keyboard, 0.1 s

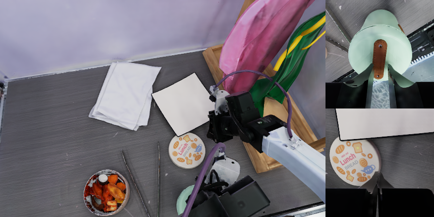R 167 693 232, -40 84 36, 89 26 38, 0. L 95 579 0, 14 95 27, 91 -1 -42, 20. Camera 769, 0 90 43, 100 0 0

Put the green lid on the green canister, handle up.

L> a1 f1 z20
